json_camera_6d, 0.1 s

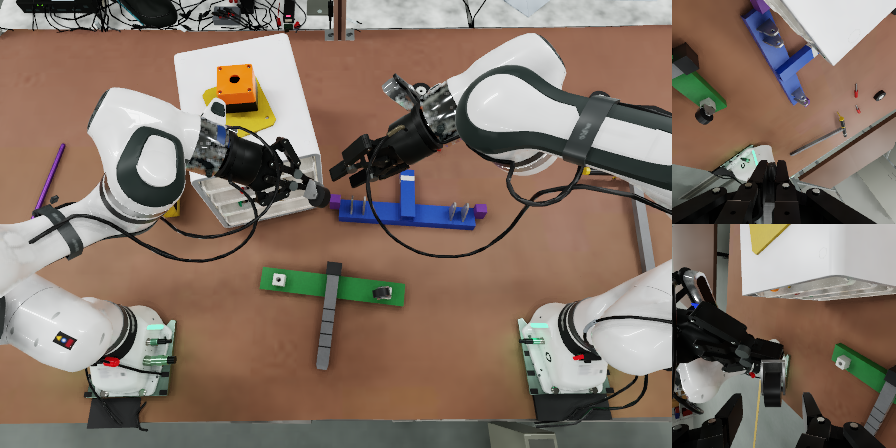R 17 -83 712, -76 39 52, 60 12 79, 55. L -56 -77 760, 77 21 60, 36 -92 -13, 10. Camera 1039, -1 -36 -93
{"right": {"position": [0.017, -0.083, 0.712], "rotation": [-0.240, -0.913, 0.329, 0.604, 0.125, 0.787], "gripper": 0.055}, "left": {"position": [-0.056, -0.077, 0.760], "rotation": [-0.526, -0.321, 0.787, 0.362, -0.923, -0.134], "gripper": 0.010}}

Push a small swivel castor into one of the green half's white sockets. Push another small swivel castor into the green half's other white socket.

{"right": {"position": [-0.005, -0.073, 0.726], "rotation": [-0.231, -0.915, 0.330, 0.613, 0.127, 0.780], "gripper": 0.055}, "left": {"position": [-0.056, -0.077, 0.760], "rotation": [-0.526, -0.320, 0.788, 0.362, -0.922, -0.133], "gripper": 0.000}}
